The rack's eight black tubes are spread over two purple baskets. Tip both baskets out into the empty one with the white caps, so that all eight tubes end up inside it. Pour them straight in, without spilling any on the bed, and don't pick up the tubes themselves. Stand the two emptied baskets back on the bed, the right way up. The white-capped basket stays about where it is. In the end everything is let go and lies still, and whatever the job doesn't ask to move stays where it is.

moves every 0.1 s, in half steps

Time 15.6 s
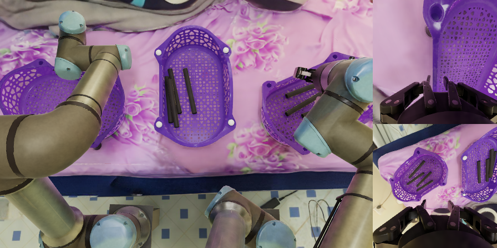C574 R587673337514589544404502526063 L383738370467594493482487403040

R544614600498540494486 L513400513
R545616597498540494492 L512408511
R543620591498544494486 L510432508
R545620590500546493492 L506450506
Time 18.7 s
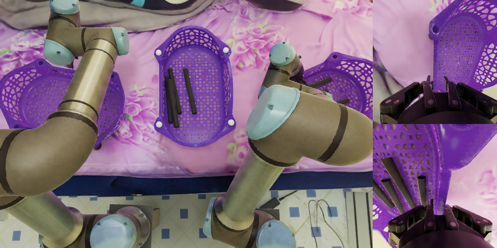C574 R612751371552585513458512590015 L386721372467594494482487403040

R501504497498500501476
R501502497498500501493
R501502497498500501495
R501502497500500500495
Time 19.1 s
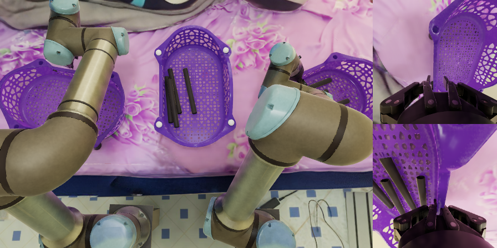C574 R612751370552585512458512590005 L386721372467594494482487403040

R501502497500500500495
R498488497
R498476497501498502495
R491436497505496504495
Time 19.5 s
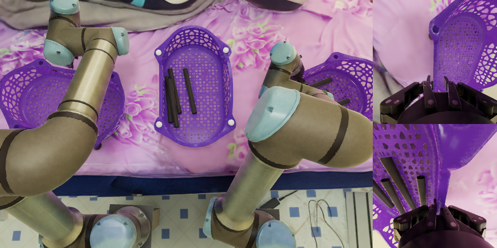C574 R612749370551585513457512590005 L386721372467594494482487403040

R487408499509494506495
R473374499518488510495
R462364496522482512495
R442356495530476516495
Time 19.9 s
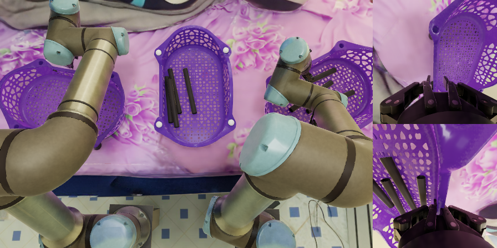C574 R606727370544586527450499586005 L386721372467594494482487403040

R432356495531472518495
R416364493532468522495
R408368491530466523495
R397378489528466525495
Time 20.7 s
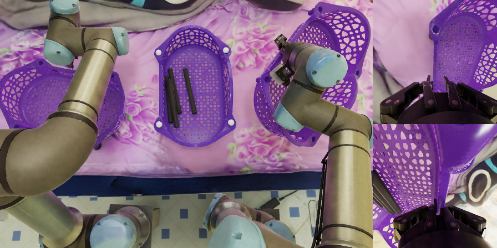C574 R570684367498577564427455552005 L386721372467594494482487403040

R368410484518466527495
R360422484515466526495
R356426485515466526495
R350432484513468527495
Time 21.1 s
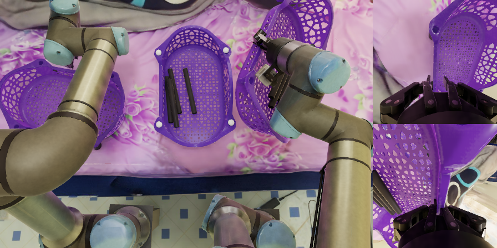C574 R545670364472568568428438531005 L386721372467594494482487403040

R349438482510470527495
R346448481509472528495
R346454481510472527495
R344462481508474526495
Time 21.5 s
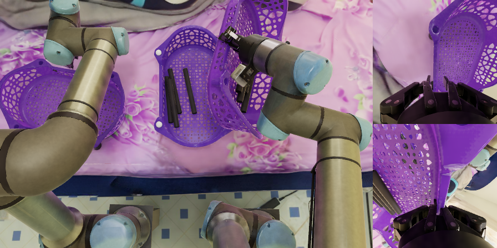C574 R517660361449557565435425515005 L386721372467594494482487403040

R342472482505476526495
R344478481503478527495
R346480481505480526495
R361488482503484522495
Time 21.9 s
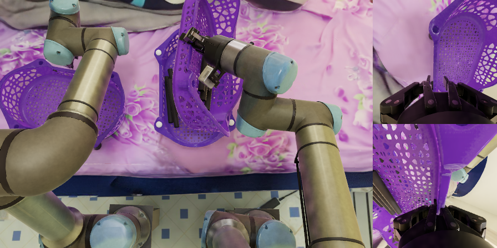C574 R490656357433546558447415505005 L386721372467594494482487403040

R375492484502486521495
R411496489500490514495
R438496493500492512495
R472498497
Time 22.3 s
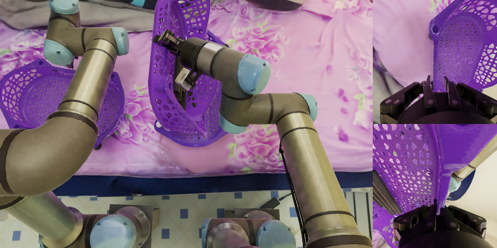C574 R474656356425539554454411502005 L386721372467594494482487403040

R487498499
hold
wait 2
R500500500502500503495
R500502500502500506495
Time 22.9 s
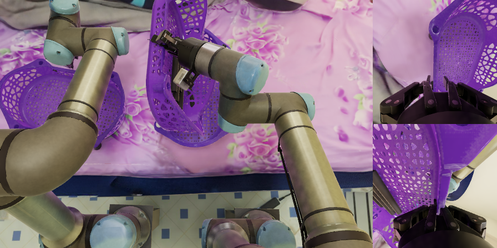C574 R473655355425538554456410501005 L386721372467594494482487403040

R506508501501500516495
R510510501500500522495
R520514501500500529495
R526514500499500532495
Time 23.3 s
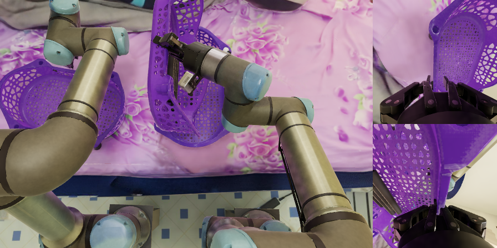C574 R475657355420526554469405500005 L386721372467594494482487403040

R536516500500500536495
R539516498500500536495
R545516499500500536495
R549514499499500534495
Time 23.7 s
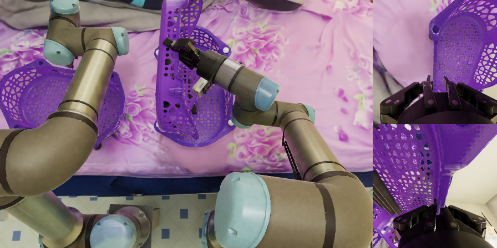C574 R482659355416507554491400499005 L386721372467594494482487403040

R557512499499500534495
R560510501500500533495
R558508500501500531495
R553508501500500526495
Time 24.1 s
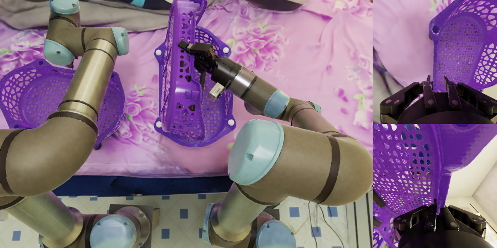C574 R492660355416490554511401499005 L386721372467594494482487403040

R540504500499500520495
R530504502499500513495
R514502503499500506495
R507502503
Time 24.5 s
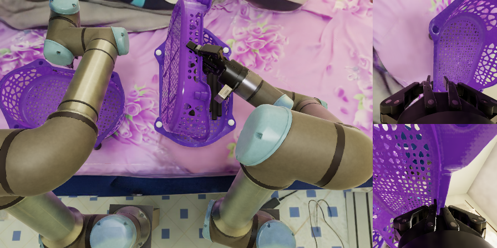C574 R497660355417484554518402499005 L386721372467594494482487403040

hold
hold
hold
hold
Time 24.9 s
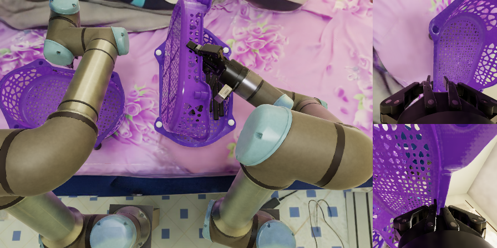C574 R497661355417484554518402499005 L386721372467594494482487403040

hold
hold
R497498499499500498495
R492494498498500494495
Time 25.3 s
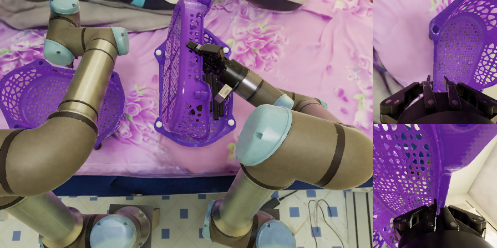C574 R497661355417485554518402500005 L386721372467594494482487403040

R483486497497500485495
R477478494500500478495
R480476494500502471495
R483476497501502468495
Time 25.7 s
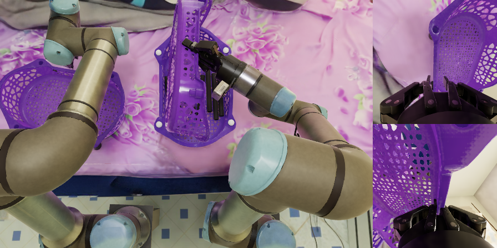C574 R494657355416497555504400501005 L386721372467594494482487403040

R496482498500502467495
R503484498501502466495
R524494501499504462495
R538498504500508460495
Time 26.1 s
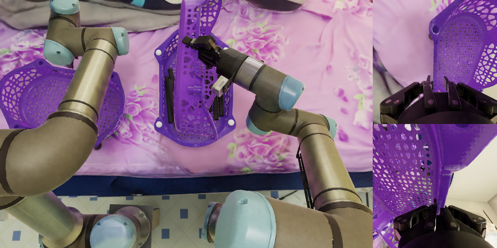C574 R496656355419516556482402502005 L386721372467594494482487403040

R576514510498512453495
R601524512496516447495
R634540517493522445495
R643546521492524448495
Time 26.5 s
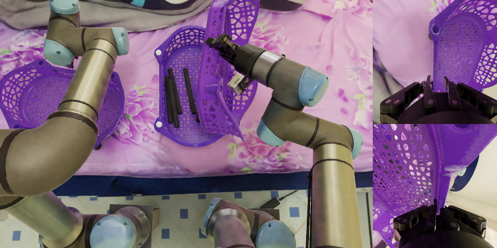C574 R515661358435542563452413509005 L386721372467594494482487403040

R651558522490528452495
R650560524489530454495
R649564522487534458495
R649566522487534458495
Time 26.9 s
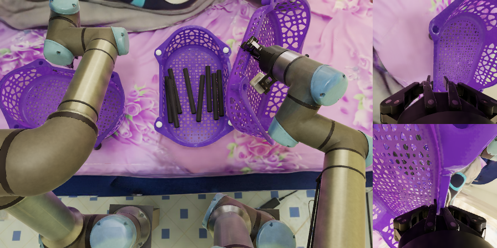C574 R542673361463562569433430527005 L386721372467594494482487403040

R646572521485536462495
R643576521483538463495
R640582520480540466495
R639584518478540467495
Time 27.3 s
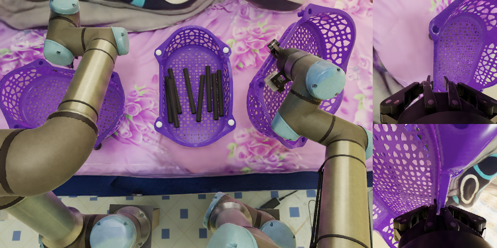C574 R568688365495575566429451551005 L386721372467594494482487403040

R632590518475540469495
R629594518474540472495
R621604516471540471495
R617608514470538472495
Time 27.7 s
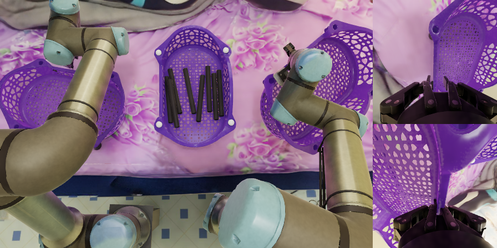C574 R591706367525583549438475574005 L386721372467594494482487403040

R603620514466536474495
R594626512466532477495
R572640510467526479495
R559646506468522480495
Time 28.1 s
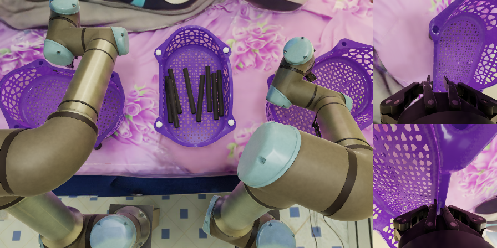C574 R608729369545586524452501588005 L386721372467594494482487403040

R535636506477516487495
R524620503483510492495
R508582502492504496495
R504554502
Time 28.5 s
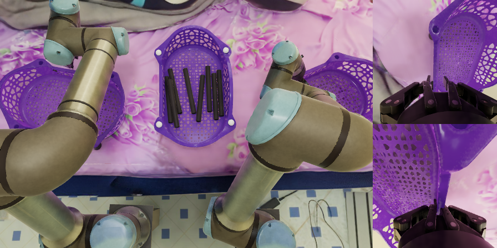C574 R612749369550586512458512590005 L386721372467594494482487403040

R499524503
R499516503
R498508501
R498506501
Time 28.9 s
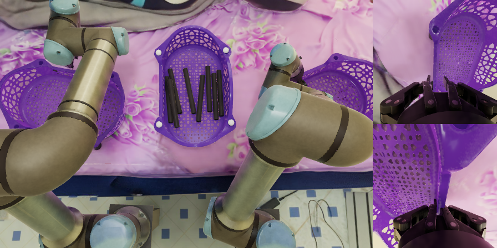C574 R612751370551585512458512590005 L386721372467594494482487403040

R497506499
R497506499
R497506499
R497506499
R497504499
R497504499
R497504499498500501535
R497502499498500501535
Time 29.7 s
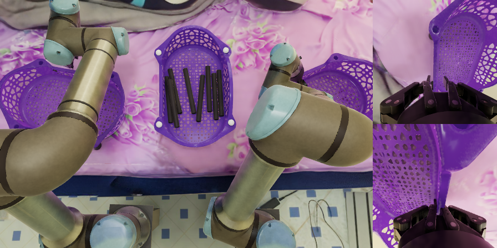C574 R612752370551585512458512590011 L386721372467594494482487403040

R494492499498500501535
R492478503500500500523
R486448504502500499510
R482426505
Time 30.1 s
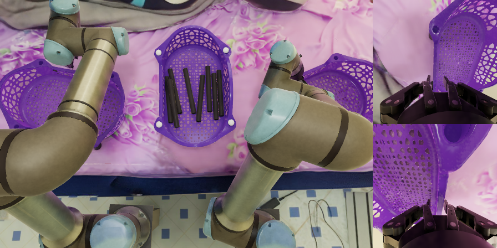C574 R610747369551585511458513590040 L386721372467594494482487403040

R477404505
R476398507
R477400505
R480408506
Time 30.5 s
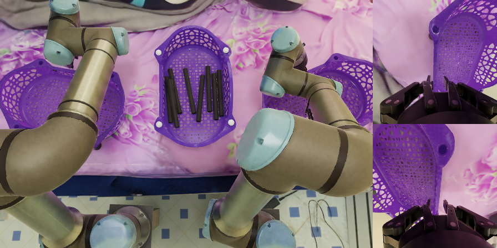C574 R607730370551585512458513590040 L386721372467594494482487403040

R484432505
R489450505
R494476502
R497488502
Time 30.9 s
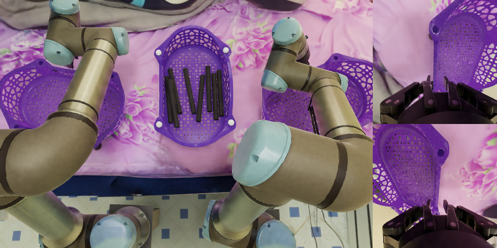C574 R605722370551585512458513590040 L386721372467594494482487403040

R497496502
R497498502
hold
hold
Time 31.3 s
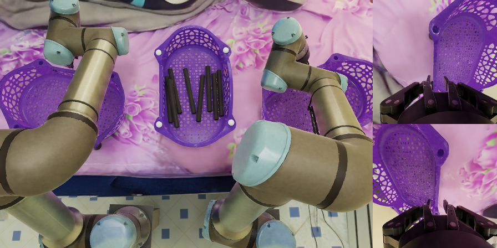C574 R605722370551585512458513590040 L386721372467594494482487403040

hold
hold
hold
hold
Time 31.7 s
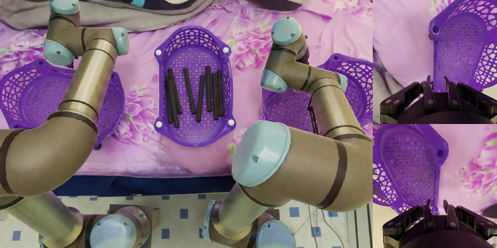C574 R605722370551585512458513590040 L386721372467594494482487403040

hold
hold
hold
hold
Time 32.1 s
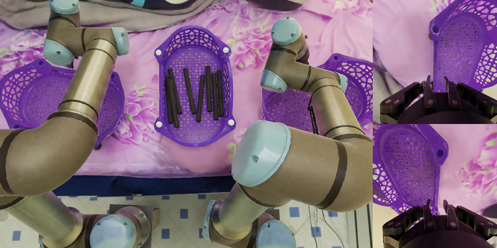C574 R605722370551585512458513590040 L386721372467594494482487403040

done
